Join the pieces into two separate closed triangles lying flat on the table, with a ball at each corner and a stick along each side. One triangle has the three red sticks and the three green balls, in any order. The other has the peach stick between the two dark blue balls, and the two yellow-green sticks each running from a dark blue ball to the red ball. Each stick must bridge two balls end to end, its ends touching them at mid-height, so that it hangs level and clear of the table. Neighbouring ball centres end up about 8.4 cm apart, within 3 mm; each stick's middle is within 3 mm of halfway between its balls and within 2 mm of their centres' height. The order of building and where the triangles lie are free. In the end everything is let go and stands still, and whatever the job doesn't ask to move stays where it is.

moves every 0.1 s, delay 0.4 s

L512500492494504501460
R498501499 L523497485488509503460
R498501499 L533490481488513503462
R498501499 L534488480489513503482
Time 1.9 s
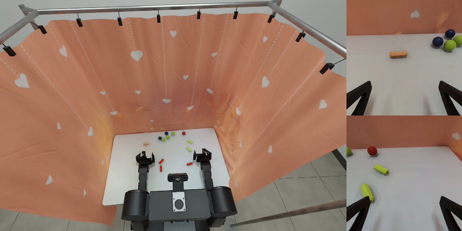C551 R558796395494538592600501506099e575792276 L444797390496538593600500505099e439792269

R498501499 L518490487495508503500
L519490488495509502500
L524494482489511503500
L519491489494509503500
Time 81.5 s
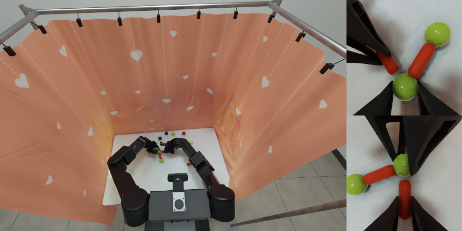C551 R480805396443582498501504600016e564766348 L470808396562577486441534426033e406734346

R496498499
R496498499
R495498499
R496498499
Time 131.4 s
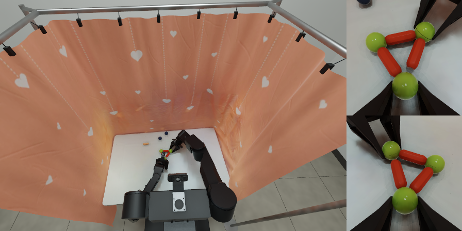C551 R494807398436559451436496577033e543729369 L482809380516570569597500477033e428789286

L500500499500500500490
hold
L499501500500500500504
hold
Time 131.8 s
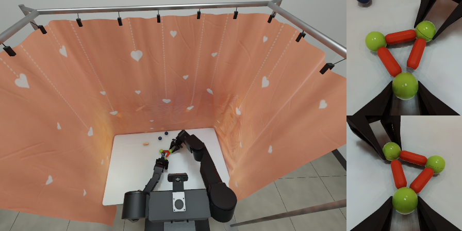C551 R494807398436559451436496577033e543729369 L482809380516570569597500477034e428789286

hold
hold
L500501500500500500490
L501501500500500500504
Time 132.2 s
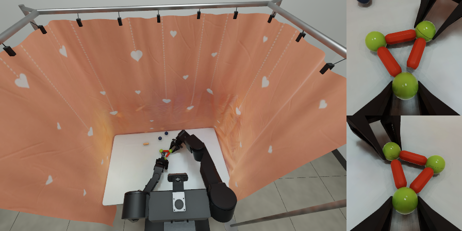C551 R494807398436559451436496577033e543729369 L482809380516570569597500477033e428789286

L501501501
L501500501
L501500501500500500490
L501499501
L501499502500500500504
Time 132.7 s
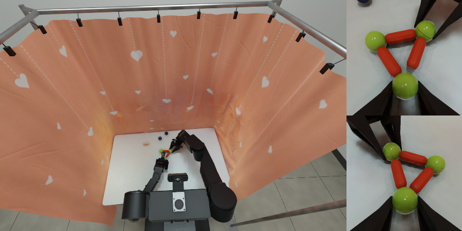C551 R494807398436559451436496577033e543729369 L482809380516570569597500477034e428789286

L501499502
L501498502
L501498501500500500490
L502498501
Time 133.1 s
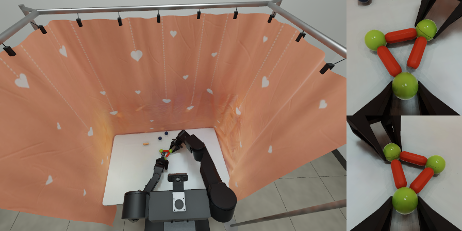C551 R494807398436559451436496577033e543729369 L482810380516571569597501477033e428789286

L502498501501500500504
L502499500
hold
hold
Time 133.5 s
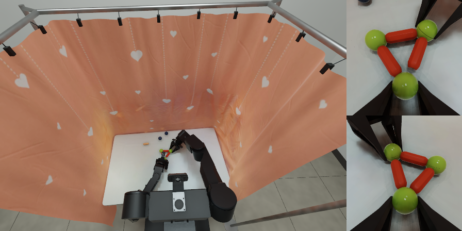C551 R494807398436559451436496577033e543729369 L482810380516571569597501477033e428789286

L501500499500500500490
hold
L501500499500500500504
L501500500
L502500501
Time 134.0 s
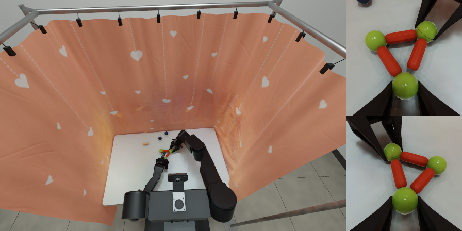C551 R494807398436559451436496577033e543729369 L482810381516571569597501477034e428789287

L502500502
L502500503500500500490
L502500504
L502500504500500500504
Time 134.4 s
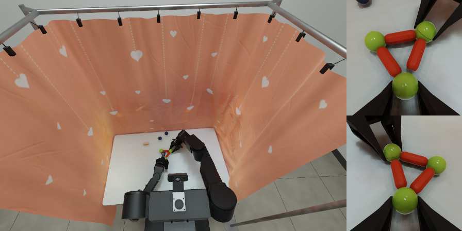C551 R494807398436559451436496577033e543729369 L483809381516570569597501477033e429789287

L502499504
L501499503
L501498503
L500499503500500500490
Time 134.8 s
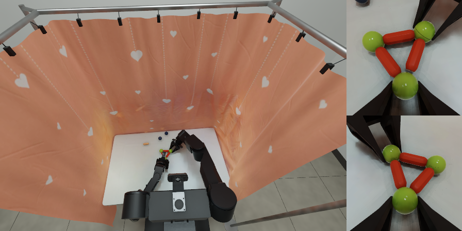C551 R494807398436559451436496577033e543729369 L483810381516571569597501477033e429789287

L500499503500500500504
L500499502
hold
hold
R500501500500500500521
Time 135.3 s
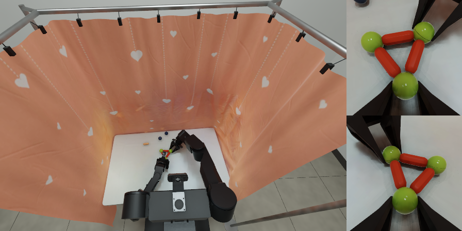C551 R494807398436559451436496577033e543729369 L484810381516571569597501477033e429789287

R500501500500500500521
R501501500500500500516
hold
R502502500
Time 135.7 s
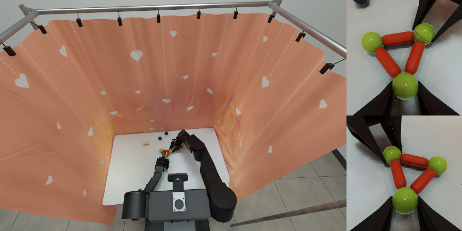C551 R494807398436559451436496577035e543729369 L484810381516571569597501477033e430789288

R502501500
R502501500
R504497502
R506493504
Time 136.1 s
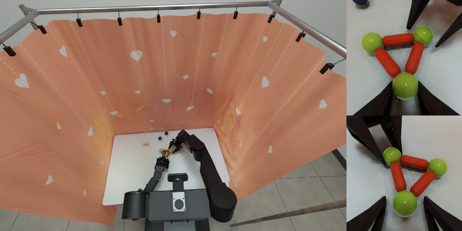C551 R494806398436559450436495577052e543729369 L484809382516571569597501477033e430789288

R511484508500502499500
R518475514501505499500
R519473515500511501500
R514478511500517501500
R509484504499517503500
R507483501498516505500
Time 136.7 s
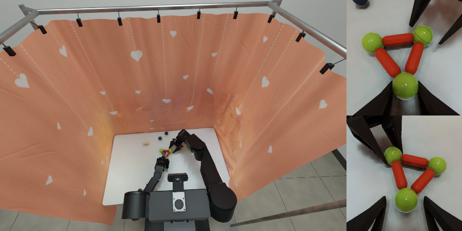C551 R496804399437560452438497578052e547728369 L484809382516571569597501477033e430789288

R503493497498509503500 L500501495
R498495494499502505500 L500501491500499500500
R495497497 L501500483500498500500
R494496496e500497501 L503501475500498499500
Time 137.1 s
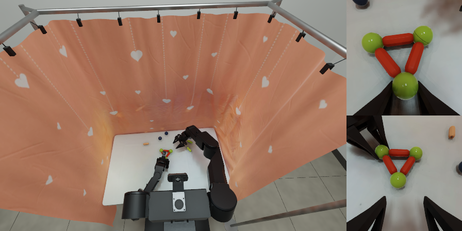C551 R503797406429563470459498591052e566725370 L484809382516571569597501477033e430789288

R496498496e499496501 L507499470500498498500
R501501496501498498500 L508499469500498499490
R500497501 L510499468499498498490
R500496501 L509499468499498498504
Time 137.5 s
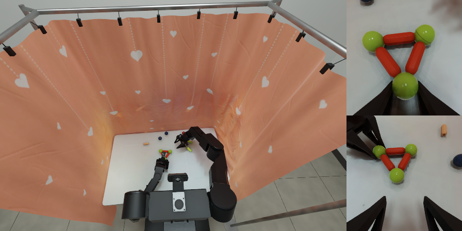C551 R504796406425560474465498594052e574729368 L482810379513571570598502480033e430789285

R501497502 L508499468499498499500
R501498502 L508499468499497499500
R499498502 L508499468499497498500
L509499467499498497490
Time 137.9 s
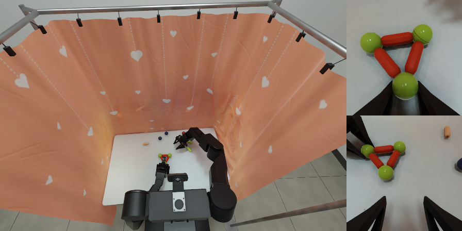C551 R503797404425561472464498593052e574728368 L483810370509570571599502485033e432790276

L507499468499498498490
L507499468499497498504
Re496495502 L507499468499497498500e512496467
Re496494503 L507499468499497498500
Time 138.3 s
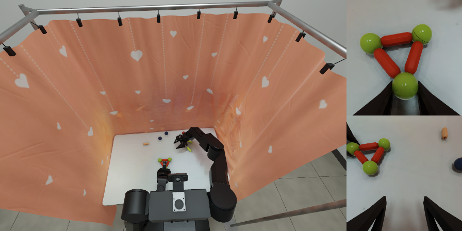C551 R504796405425560473464497593052e574728369 L485810360506570571599502490034e435790267

R503501500 L506499470499497498490
L506499474499498499490
L505499482499499499504
L505499484
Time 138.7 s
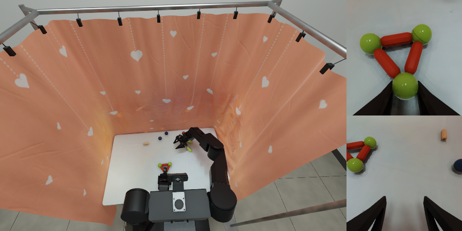C551 R503796405424560473465498594052e574727369 L486810349502570572600502495034e438789256

L504499485499499499500
L504499485
L504499487499499498500
L503499487499499498490
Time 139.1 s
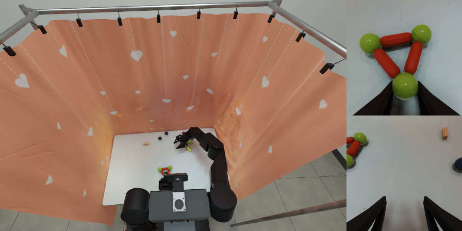C551 R503796405425560473464498593052e573726369 L487810342500570572600502498033e440787249

L503499487
L504499488499499499504
L504499488
L504499491
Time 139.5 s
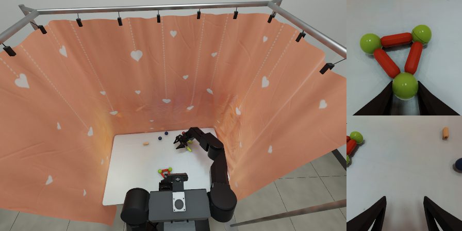C551 R503796405425560473464498593052e573726369 L487810339499569572600502499033e441786245

Re497497502 L503499494
Re497496502 L502499495
R502501500 L502499495
L502499495
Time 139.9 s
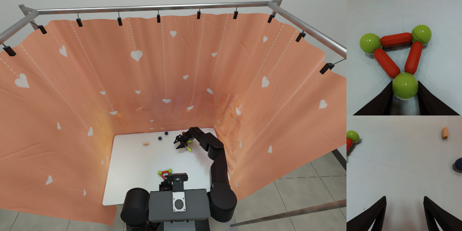C551 R503796405425561473464498593052e573726369 L488810336499570572600501500033e442785243

L502499496
L501499498
hold
hold
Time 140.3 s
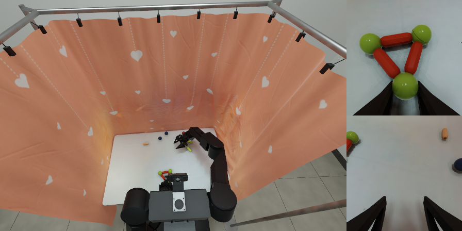C551 R503796405425560473464498593052e573725370 L488810335499570572600501500033e442785242

R499502499e498501500
R494504500502500501500e499505499
R486506500504501502500e501510497
R478507498506502504500e503517494
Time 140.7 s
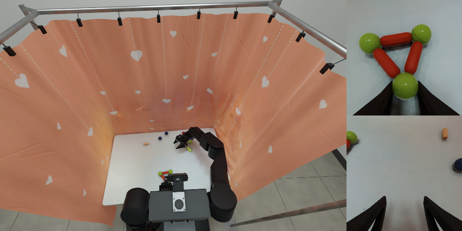C551 R503796405425560473464498593052e573725370 L488810334499570571600501500033e442785242

R470509495507504506500e505525491
R468508496507506507500e507530488
R469503501508509507500e509532486
R471497508509514507500e510534483
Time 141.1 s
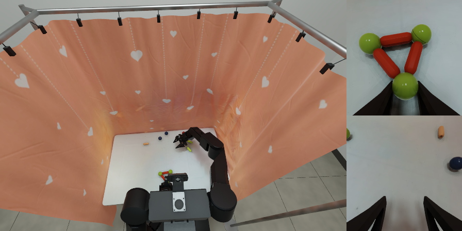C551 R502797407425562478466492594052e573727369 L489810334499570571600501500033e442785242

R475492511509517508500e511536480
R483487514507520508500e511537477
R493484517505524508500e511538474 L500499501500499500490
R505481521503527507500e511537472 L500499501500499500504
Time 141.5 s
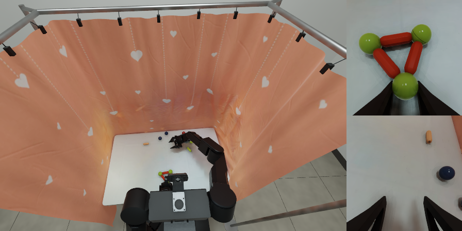C551 R491800410420560497478476595052e576737365 L489810334499570571600501500033e442785242

R519482520499529507500e511537469
R531483519497531507500e511535467
R543486515494532506500e511533466
R551490509491531506500e510531465
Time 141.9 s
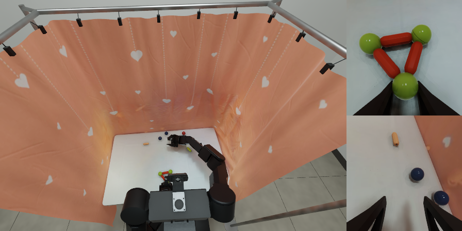C551 R486796419421553530512465593052e580751357 L489810334499570571600501501033e442785242

R556494503490530506500e509528465
R558498496489528507500e508525465
R556501490488525507500e507522467
R552503487488523506500e505519470
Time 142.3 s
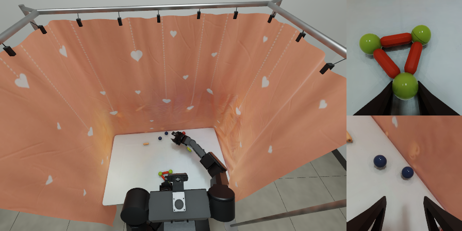C551 R501791428440553560554472579052e585763345 L489810335499570571600500501033e443785242

R545502486490519506500e504515474
R536502485492515506500e503512478
R528503487493511505500e503509482
R517503491496507503500e502506488
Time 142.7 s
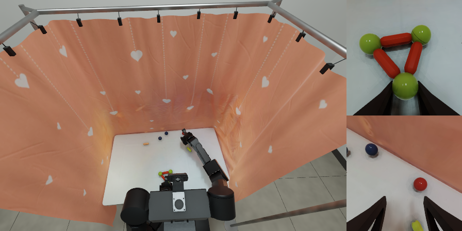C551 R524791428463562569582487555052e588772333 L489810335499570571600500501033e443785242

R507501496499503502500e500503494
R502502497
R503503497
R503504497
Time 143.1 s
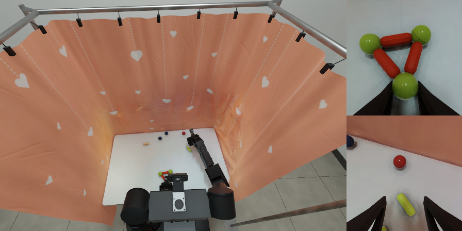C551 R537792425473568568592498539052e590776326 L489810334499570571600500501033e443785242

R503504497
R503504497
R502503498
hold
hold
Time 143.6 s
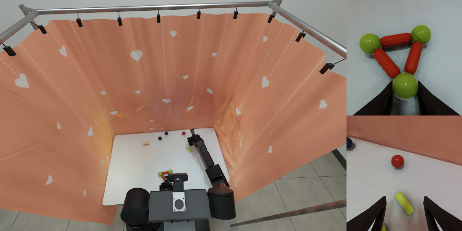C551 R538792424473568568593498538052e590777325 L489810334499570571600500501033e443785242

hold
hold
L500501500500501500522
L500501500500500500522
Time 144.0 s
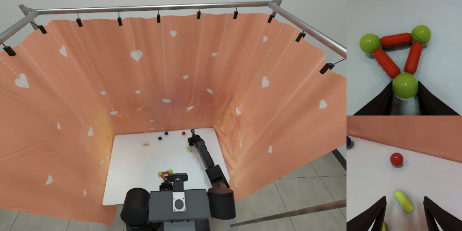C551 R539793424473569568593499538052e590777325 L489810334499570571600500501033e443785242

L501500499500500500515
L501501500
hold
hold
hold
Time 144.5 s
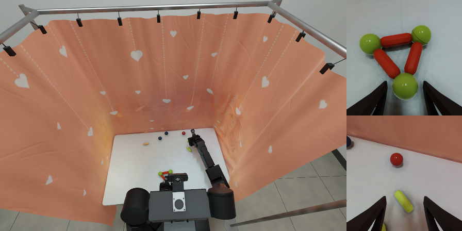C551 R539793424473569568593499537052e590777325 L489810334499570571600500501053e443785242

L500497496
L500493493
L501479491
L503467489500502499500
L509469507502504497500
L512477525503505496500
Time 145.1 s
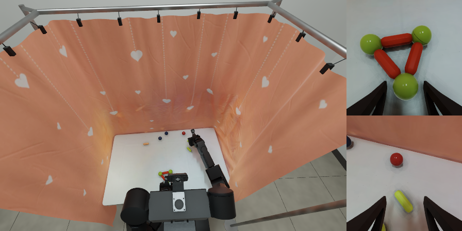C551 R539793424473569568593499537052e590777325 L488809334498570571600501501053e443785241

L513483535504505497500
L512485540505504498500
L512493538503504498500
L511497540503504499500
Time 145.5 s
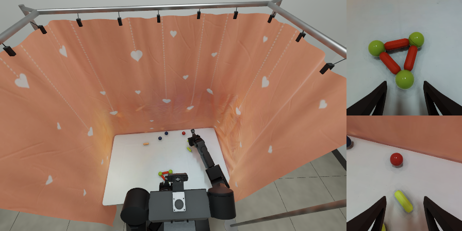C551 R539793424473569568593499537052e590777325 L490801333501571570600502497053e443785242

L511501540503505500500
L511502539502505500500
L510501539502504500500e507505535
L511500540502504499500e508504535
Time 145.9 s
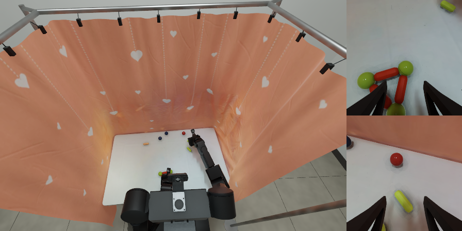C551 R539793424473569568593499537052e590777325 L494796347509567573599499489053e444790256

L512501540502504499500
L511501540502505500500
L510501540502505500500
L510501540502504500500
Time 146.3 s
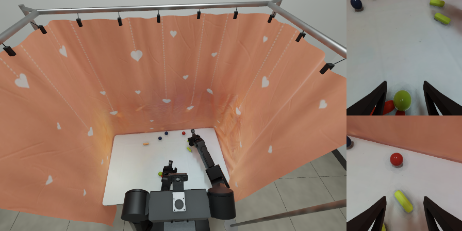C551 R539793424473569568593499537052e590777325 L498796361516565574598499480053e444793271

L511501539502504499500
L512501539502505499500
L511502539501505500500
L510501541501504500500
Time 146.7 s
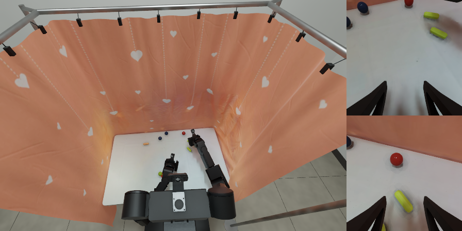C551 R539793424473569568593499537052e590777325 L502796376522563575596499472053e444793284

L511501540501504499500
L512501540501504499500
L511502539501504500500
L511501539501505500500
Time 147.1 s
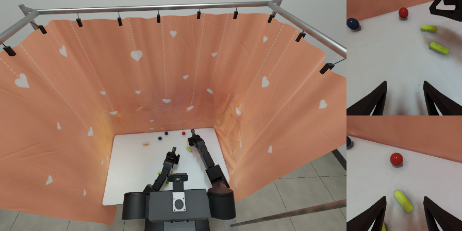C551 R539793424473569568593499537052e590777325 L506796388528560575594499465053e444791296

L511502539501505499500
L510502540501504499500
L511503539500504500500
L512502539500504500500
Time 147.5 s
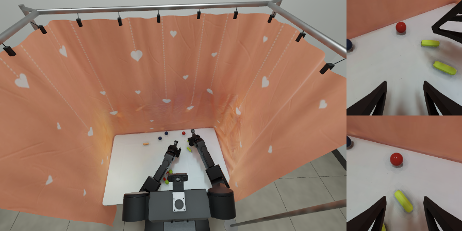C551 R539793424473569568593499537052e590777325 L511796404535557574590499457053e445787311

L512501539501504499500
L511503538501505499500
L510506535500504500500e506475534
L508507531499503500500e507475531
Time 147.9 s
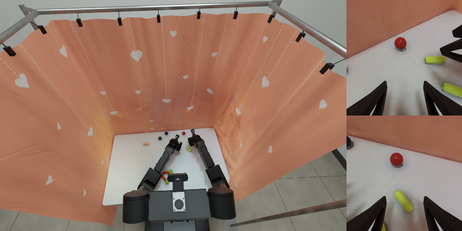C551 R539793424473569568593499537052e590777325 L514796419542555572587500450053e446781323

L507506520499503502500
L507510513498502501500
L511510510500503500500
L511509509
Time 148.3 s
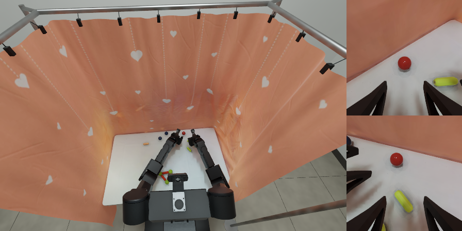C551 R539793424473569568593499537052e590777325 L518795433548551571583500444053e448773335

L509507509499502500500
L508505506
L506505505
L507505503
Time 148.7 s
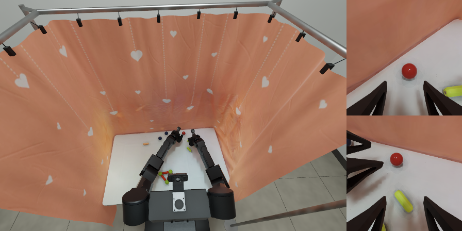C551 R539793424473569568593499537052e590777325 L519798439549551570581501442053e450768341

L509506503e504490509
L509505503e505489510
L505503503
L502501503
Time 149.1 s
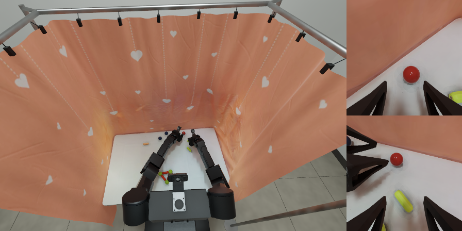C551 R539793424473569568593499537052e590777325 L520800441550552569581501441053e452766344

L503500501
L504498501
L505498501
L504498501
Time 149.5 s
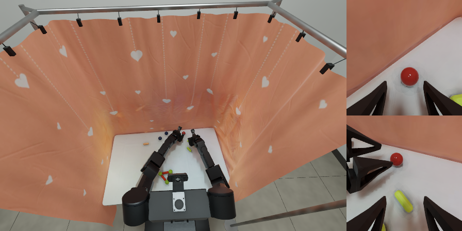C551 R539793424473569568593499537052e590777325 L521802442551552569580500441053e452763346

L504498501
L502499500
hold
hold
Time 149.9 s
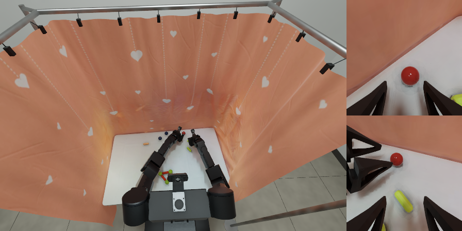C551 R539793424473569568593499537052e590777325 L521802442550552569580500441053e452763346

hold
R499507500 L502502501
R499514499 L503504502
R499522498 L504507502
R500529498497501499500 L504508502
R499529498497501499500 L504509502
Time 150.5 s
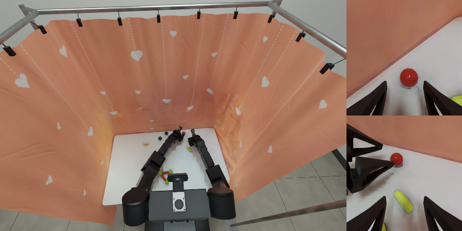C551 R539793424473568568593499538052e590777324 L522802442551552569580501440053e453763347

R498526499 L504509502
R495520498 L502506502
R494518498 L501506502
R493517499 L501506502
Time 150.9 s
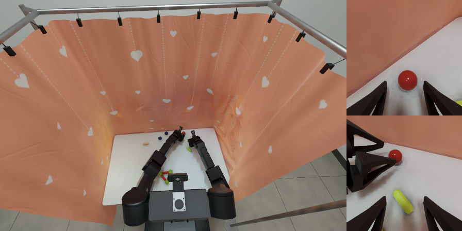C551 R540798424473567569593500537052e590778323 L524804443551551569581500441053e455762348

R492517498 L502505502
R493517498 L502505501e503491506
R492516498 L502505502e503490507
R493515498 L499505503
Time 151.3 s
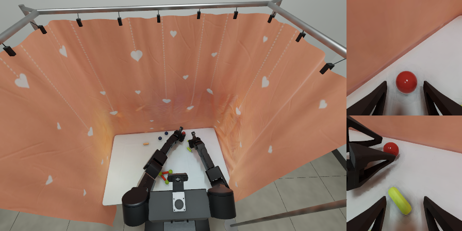C551 R540802424474567569593499536052e590778322 L525806444551551569581500441053e457760349

R493514498 L497506504
R493513498 L500506502
R493512498 L502504501
R493511498 L501503501
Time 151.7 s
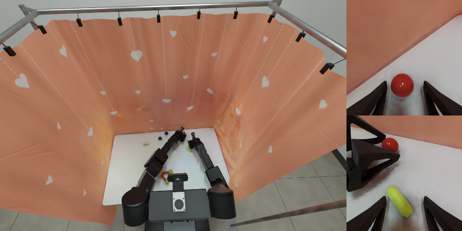C551 R540805424474568569593499536052e589779322 L527807445551551569580500440053e459757351

R493509498 L499502501
R493508498
R493508498
R493508498
